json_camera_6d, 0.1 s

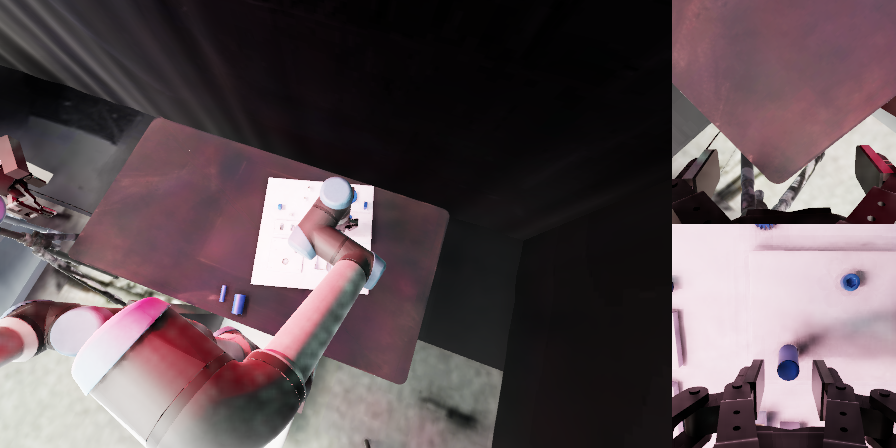R 0 14 938, -1 30 95, 100 8 -2, 31. L -725 -64 730, 0 30 95, 51 82 -26, 85. Camera 976, 0 -30 -95
{"right": {"position": [0.000, 0.014, 0.938], "rotation": [0.087, -0.950, 0.300, 0.996, 0.085, -0.019], "gripper": 0.031}, "left": {"position": [-0.725, -0.064, 0.730], "rotation": [0.857, -0.490, 0.159, 0.515, 0.818, -0.256], "gripper": 0.085}}

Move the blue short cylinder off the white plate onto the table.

{"right": {"position": [0.000, 0.019, 0.954], "rotation": [0.086, -0.949, 0.302, 0.996, 0.084, -0.019], "gripper": 0.031}, "left": {"position": [-0.725, -0.064, 0.730], "rotation": [0.857, -0.490, 0.160, 0.515, 0.818, -0.255], "gripper": 0.085}}
